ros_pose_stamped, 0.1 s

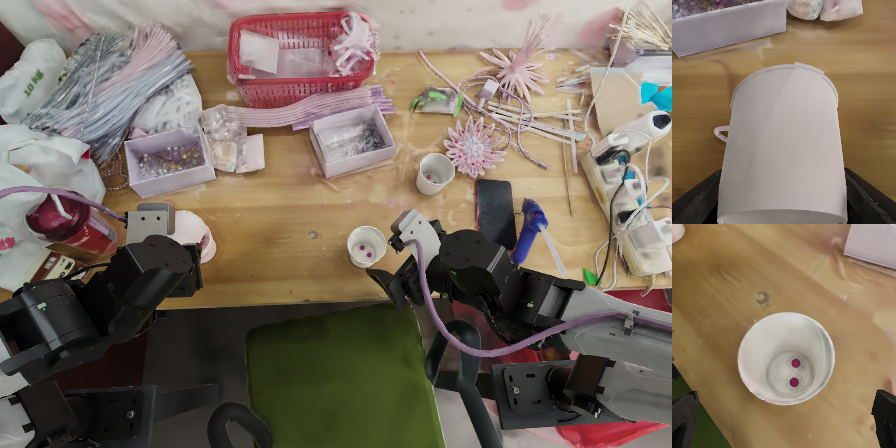R 224 -116 102, 50 59 -63, 71 -70 -8, 88. L 237 225 132, 65 -5 -76, -3 -100 4, 57. Camera 57 0 707, 35 -4 -94, -6 -100 3
right_pose: {position: {x: 0.2238, y: -0.1161, z: 0.1018}, orientation: {x: -0.838, y: -0.334, z: -0.381, w: 0.202}}
right_gripper: {position: 0.0884}
left_pose: {position: {x: 0.2373, y: 0.2246, z: 0.1321}, orientation: {x: 0.937, y: -0.009, z: 0.348, w: 0.022}}
left_gripper: {position: 0.0571}

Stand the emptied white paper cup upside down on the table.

right_pose: {position: {x: 0.2209, y: -0.1219, z: 0.0882}, orientation: {x: -0.826, y: -0.338, z: -0.413, w: 0.180}}
right_gripper: {position: 0.0894}
left_pose: {position: {x: 0.2305, y: 0.2313, z: 0.1210}, orientation: {x: 0.959, y: -0.032, z: 0.283, w: -0.005}}
left_gripper: {position: 0.0500}
